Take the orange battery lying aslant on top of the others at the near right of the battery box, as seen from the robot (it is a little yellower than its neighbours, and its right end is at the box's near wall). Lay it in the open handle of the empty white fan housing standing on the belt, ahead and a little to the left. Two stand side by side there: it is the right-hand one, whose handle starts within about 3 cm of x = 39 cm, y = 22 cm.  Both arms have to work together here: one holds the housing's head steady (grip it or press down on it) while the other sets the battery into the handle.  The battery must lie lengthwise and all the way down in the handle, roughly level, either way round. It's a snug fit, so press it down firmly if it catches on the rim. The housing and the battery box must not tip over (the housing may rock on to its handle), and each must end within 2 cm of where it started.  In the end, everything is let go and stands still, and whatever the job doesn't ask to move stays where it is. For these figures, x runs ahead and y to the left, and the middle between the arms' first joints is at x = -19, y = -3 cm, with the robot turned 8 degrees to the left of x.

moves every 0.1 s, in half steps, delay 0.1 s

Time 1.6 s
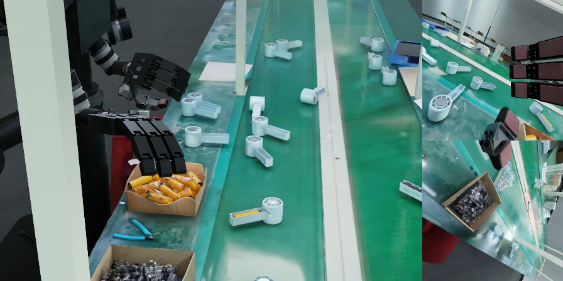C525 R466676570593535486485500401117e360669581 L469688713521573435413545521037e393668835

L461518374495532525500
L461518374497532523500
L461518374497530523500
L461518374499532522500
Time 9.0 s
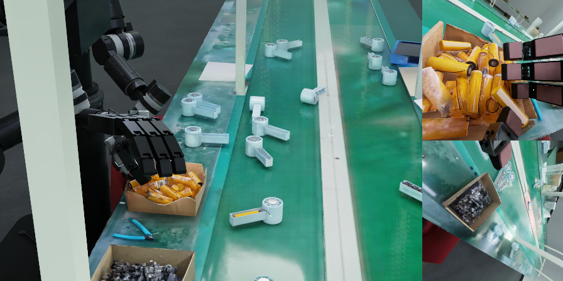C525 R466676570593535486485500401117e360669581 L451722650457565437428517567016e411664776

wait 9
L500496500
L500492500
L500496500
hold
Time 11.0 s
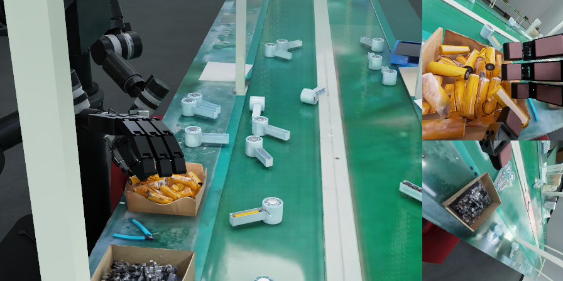C525 R466676570593535486485500401117e360669581 L451717650457565437428517567016e409665778

L498452502
L500468502
L500486500
Le509504507
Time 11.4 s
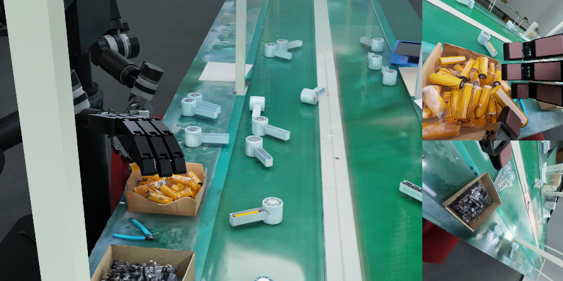C525 R466676570593535486485500401117e360669581 L451708650457565437428518567016e406666782

Le509504507
hold
hold
hold
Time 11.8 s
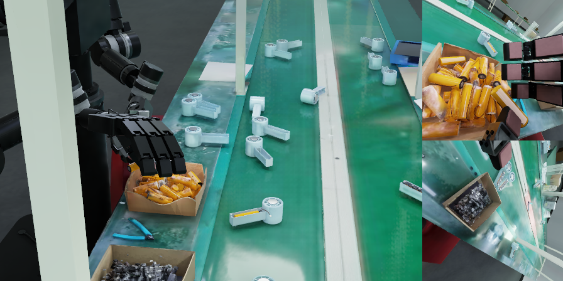C525 R466676570593535486485500401117e360669581 L451708650457565437428517567016e407667783

L511498509497496506500
L520496516495490511500
L540496531492482517500
L556494545487474526500
L565494552485470528500
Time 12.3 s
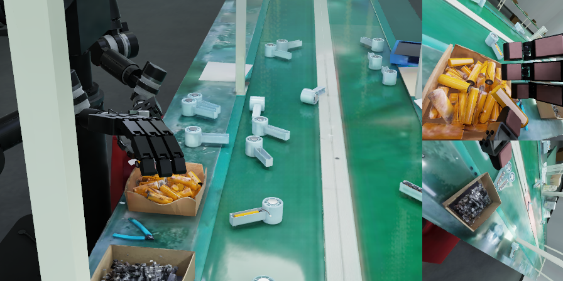C525 R466676570593535486485500401117e360669581 L458707655458557429419513558016e405667785

L569494554485470528500
L572494555487470526500
L569496554489470524500
R500502516502494502500e487498512 L569498554491470523500
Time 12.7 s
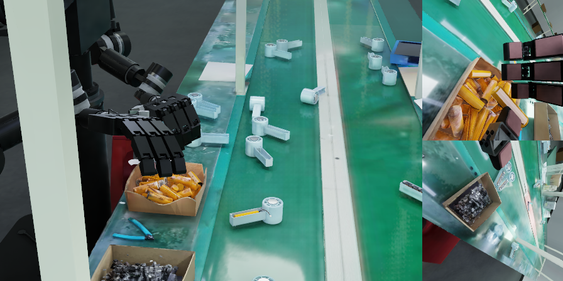C525 R466676570593535486485500401117e360669582 L474705667466540415407500537016e400667787

R502506532502490504500e482496514 L569498554493470521500
R503514568507480507500 L569500554494470519500
R505518604511468509500 L569502554498470518500
R505520618511462511500 L569504554502470516500
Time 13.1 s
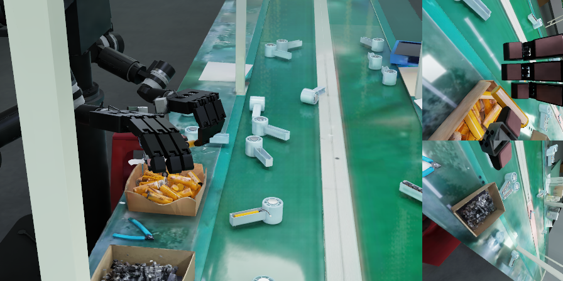C525 R467678581592539500498504400117e357668584 L490706679482532407402485514016e396666786

R506522626512460513500 L567504554506470515500
R505522628514460512500 L567506552511470519500e512500496
R507520628514460512500 L569508552514470518500
R507520628513460510500e494500517 L571508551518474518500
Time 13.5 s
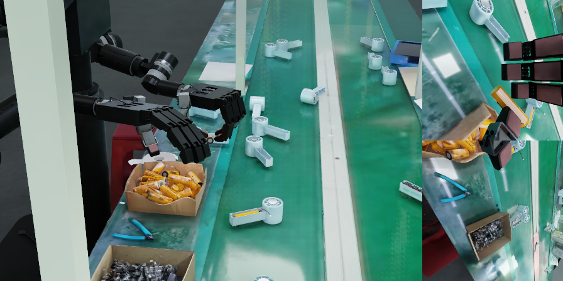C525 R468683609583546532528515405117e354667585 L505707691500537407405472489016e398665785

R507520630513460510500e500500518 L571510551523474519500
R506522626512460513500 L573508551527478521500
R509520628514460512500 L571510547527480525500e629502517
R509520628514462512500 L575510547529482524500
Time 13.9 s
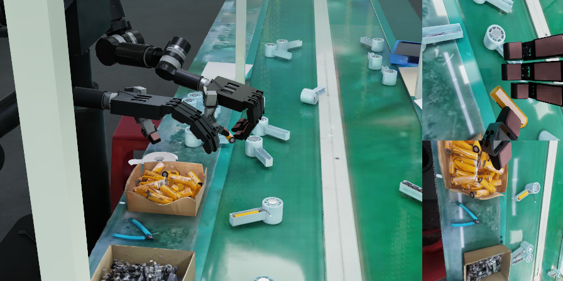C525 R470688639563549560554528420117e357668587 L520711703509555417416460464016e416667788

R511518628513462510500 L572510545530484526500
R510518626513460510500 L568514546530488530500e633458481
R510520626513460510500 L570514543528492531500e646442487
R512520625513460510500e586510507 L572508545528494529500
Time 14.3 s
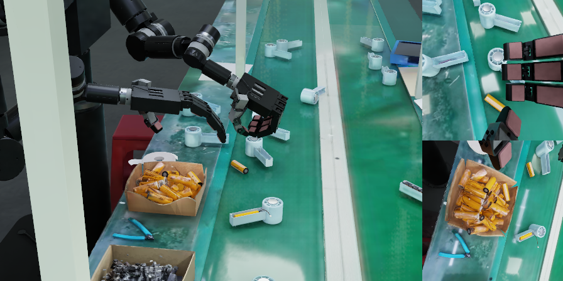C525 R471693667537546581572541444117e370671588 L534715714502574433431453446016e443660784

R512520625512460513500 L562512542526494529500
R510518626512462513500 L546506526517494520500
R513520627513460510500 L530502516512496513500e567444487
R522524620511466509500 L513502508505500507500e547468504
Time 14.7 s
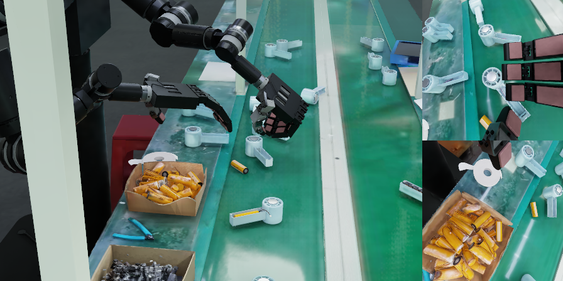C525 R473698696505539592581553473117e391671591 L545718721489584446442451435016e463647778

R535528612507472505500 L508494503
R548536605504482503500 L500500500
R565540594502494502500
R562542589e531472603 Le520490514
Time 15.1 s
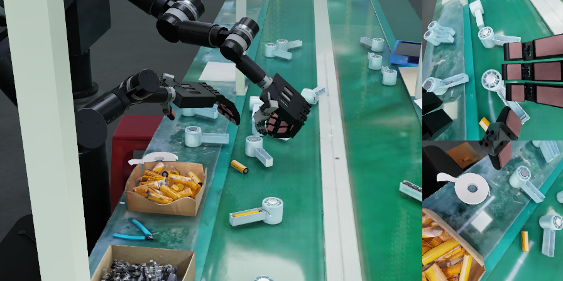C525 R481705721487533593581558491117e412666601 L547718722488584447443451435016e468643778

R561540583 Le526488517
R544530557 L505498505
R527518537
R512510519
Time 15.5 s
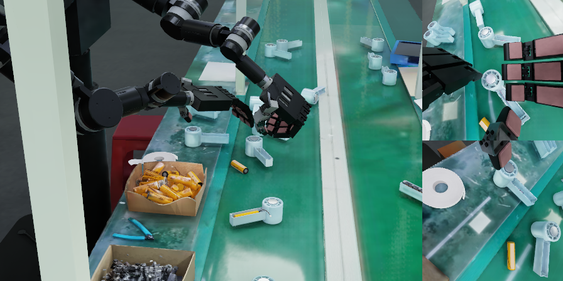C525 R493713735486533593581558491117e418660619 L547718722488584447443451435016e471642781

R502502504 Le510492503
Le510492503
hold
hold
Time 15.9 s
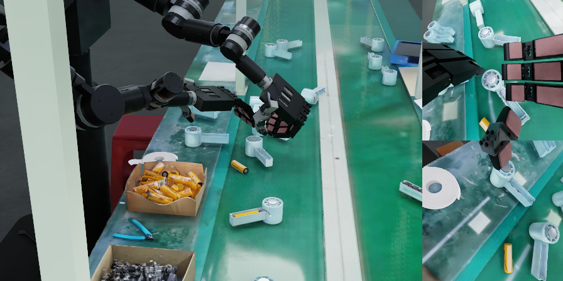C525 R494714737486533593581558491117e418659622 L547718722488584447443451435016e472642782

hold
R486498486
R472496473
R447494446
R426486425 Le517488506
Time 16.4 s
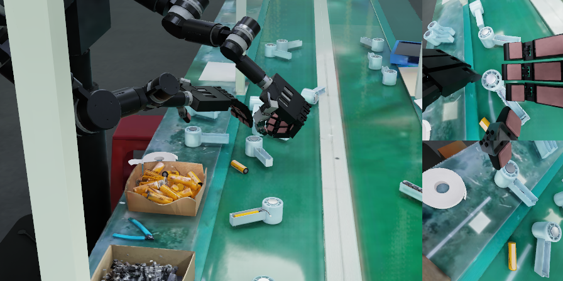C525 R489712732486533593581558491117e415662616 L547718722488584447443451435016e472641782

R427488403 Le521486507
R432480394 L504498501
R452478379 L493500495501500492500
R467474373 L485500490502502486500
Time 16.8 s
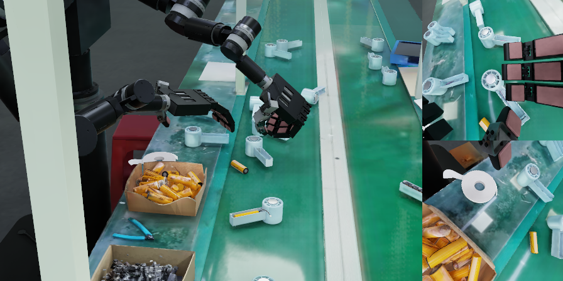C525 R474708711486533593581558492117e405669592 L546718722489584447442451434016e474641783

R475468372 L469502480503506473510
R479466372e472482377 L456502471501508464510
R479466370e468472377 L448510468503510459512
R477466370 L447516467503508457510
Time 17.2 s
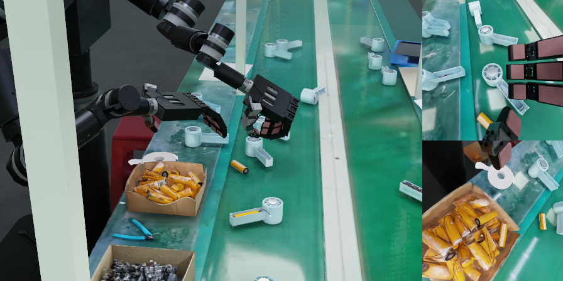C525 R468700684486533593581558492117e400666565 L540718717507585448430467436030e465649785

R480466378 L445528467503508459500e394556473
R483472383 L448534468503510461500e386546464
R489480417 L451534480503506475500
R493488448 L474518485504504483500
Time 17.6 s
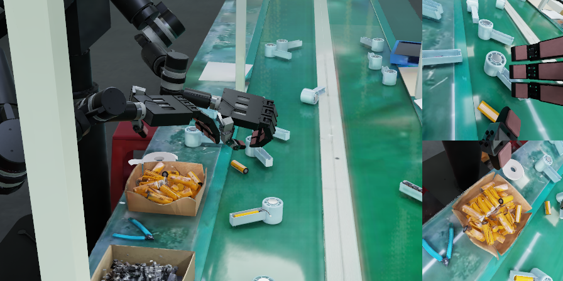C525 R463693660486533593581558492117e394657541 L530723711530580448420491440035e447659781

R497494474 L489508493501502492500
R501498492e488500500 L496502499e481504494
Re491504505 Le485504494
L496502501
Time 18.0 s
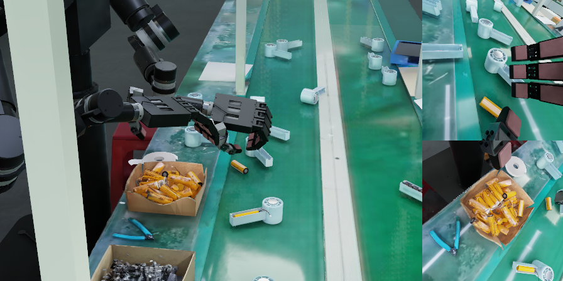C525 R463692654486534593581558491117e391654536 L528724709534579448419496441035e442660778

hold
hold
L498512500
L498522500
L496538502
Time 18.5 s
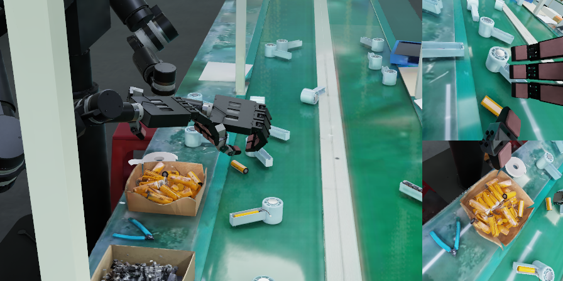C525 R462692654486533593581558491117e391654536 L527726709534579448419495441035e440660777

L494552503e464490456
L494544501e463486450
L491544505
L498526500
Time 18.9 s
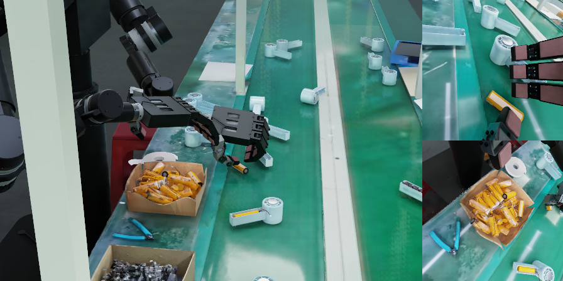C525 R462692654486533593581558491117e391654536 L526736710533578448419495441035e435658770

L500516498
L500512498e503494492
L502506500
hold
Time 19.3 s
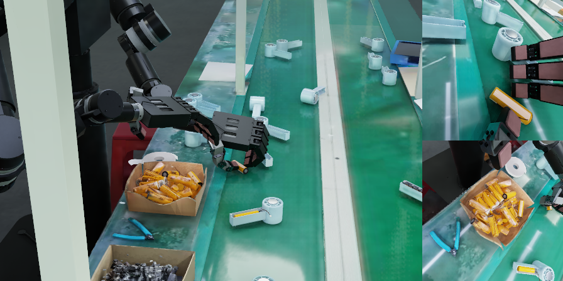C525 R462692654486533593581558491117e391654536 L526740710533579448419495442035e435656765

hold
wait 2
L500500500500500500481
L500500500500500500481
hold
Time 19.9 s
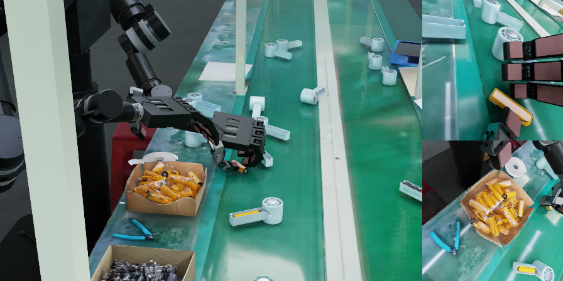C525 R462692654486533593581558491117e391654536 L526740710533579448419495442017e435656765

hold
hold
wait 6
L500492500
L498486500
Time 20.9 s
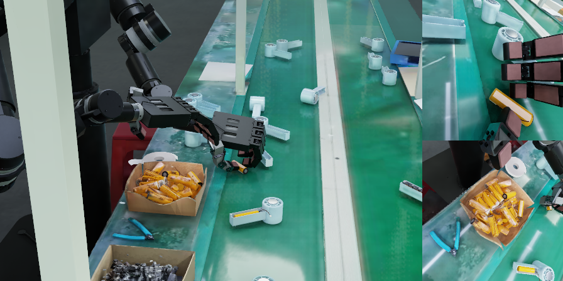C525 R462692654486533593581558491117e391654536 L526740710533579448419495442016e435656767

L486480504498506500500
L475476511500510500500
L454486520498520500500e436554595
L435496525498532500500e414554612
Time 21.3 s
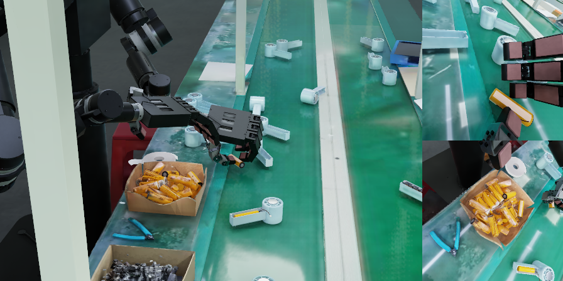C525 R462692654486533593581558491117e391654536 L522735710529579446415496448016e433663781

L422510538498530502500
L428510536500532502500
L451512527502524500500
L470514518500514500500e464506535
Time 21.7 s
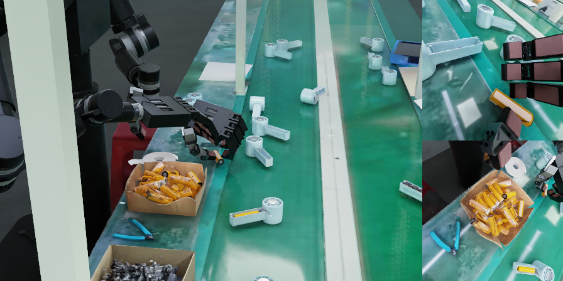C525 R462692654486533593581558491117e391654536 L508735717515579440405495470016e420671803

L487510508500506500500e467502506
L494512503
L500506500
hold
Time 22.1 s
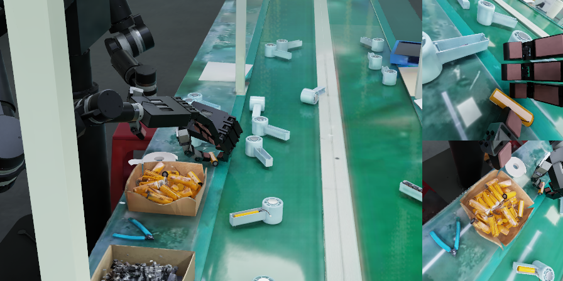C525 R462692654486533593581558491117e391654536 L505738718512579439404495474016e416672806

hold
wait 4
L500502500
L500502500500500500522e485500492
L500500500500500500522e483500494
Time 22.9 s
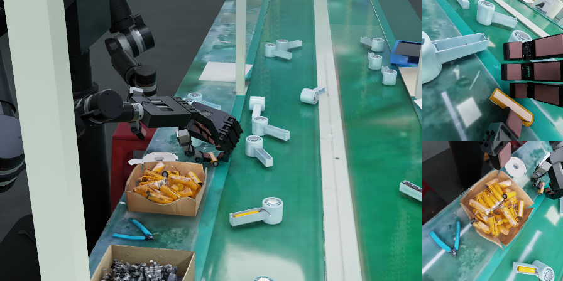C525 R462692654486533593581558491117e391654536 L505738718513579439404496474023e416672806

L498500500500500502506
hold
hold
hold
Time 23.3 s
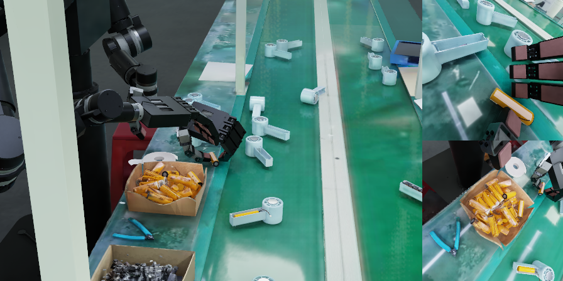C525 R462692654486533593581558491117e391654536 L505738718512579440404495474037e414672805

hold
L498500500498498498500
L498500500495494495500
L498498498493490491500
L498496496491486489500
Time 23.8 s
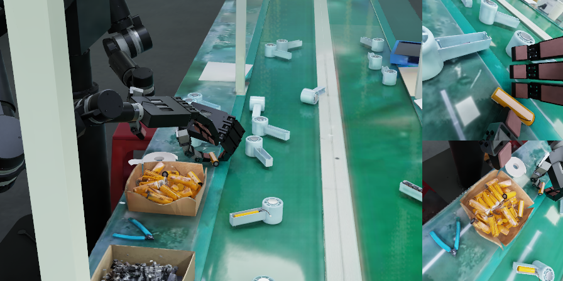C525 R462692654486533593581558491117e391654536 L505738718516576437405496470037e414672804

L498498498489484489500e478496458
L498500498489486489500e473494451
L496500499493490491500
L498500498495492495500
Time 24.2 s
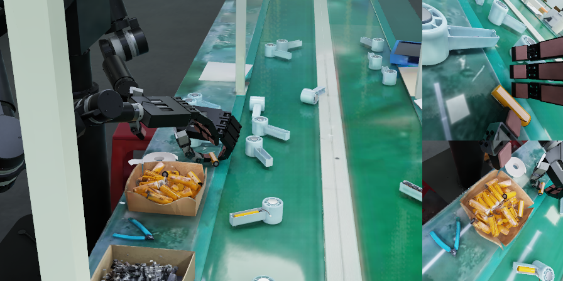C525 R462692654486533593581558491117e391654536 L504738718529569434408501460037e411671796

hold
Le491498493
Le489498495
hold
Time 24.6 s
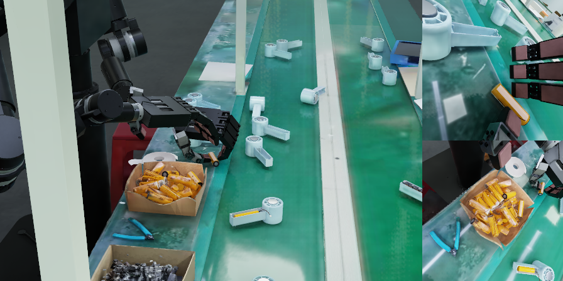C525 R462692654486533593581558491117e391654536 L504737718532567433409502458037e411670793

hold
hold
L500500500502500498500
hold
L500500498501498496500
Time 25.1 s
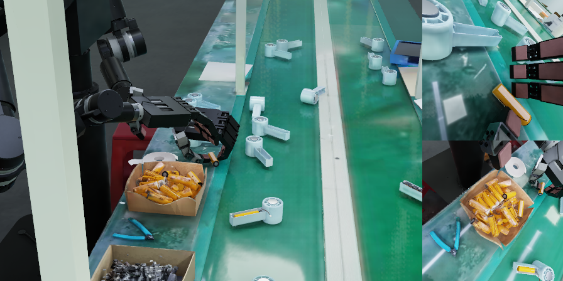C525 R462692654486533593581558491117e391654536 L504738718533567434409503458037e410670792

L500502500501498494500e488492469
L502500498499500496479e485494478
L498500500502498500479
hold
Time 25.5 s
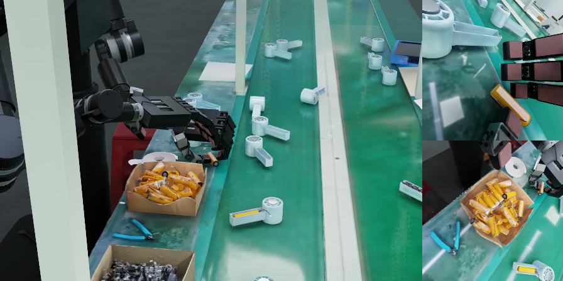C525 R462692654486533593581558491117e391654536 L504738718536567435410506457016e408669789

hold
hold
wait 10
L502492500
L502482500
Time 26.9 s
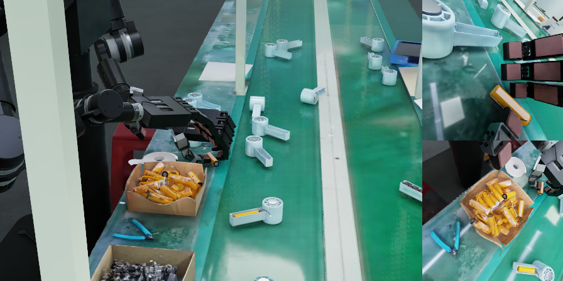C525 R462692654486533593581558491117e391654536 L504737718536567435410506456016e408669789

L500480502
L498480502
L498490500
hold
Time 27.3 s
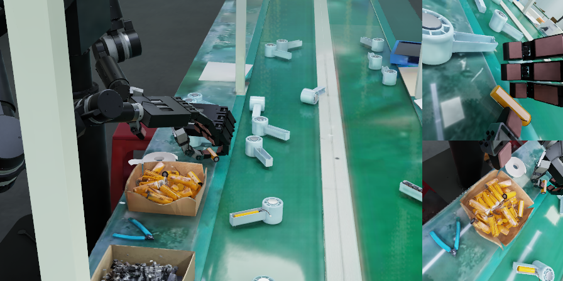C525 R462692654486533593581558491117e391654536 L504733718536567435410506456016e406669791

hold
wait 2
L502500500500502500495
L502500500500502500495
hold
